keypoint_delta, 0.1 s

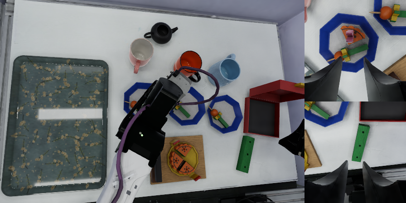R 523 494 -33, 4 94 33, 99 0 -13, 23. L 126 577 88, 37 78 50, 79 2 -62, 34. Camera 708, 21 97 15, 98 -21 0

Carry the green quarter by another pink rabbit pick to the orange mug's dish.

R500500500496500501504500500 L494507462520453544508450544
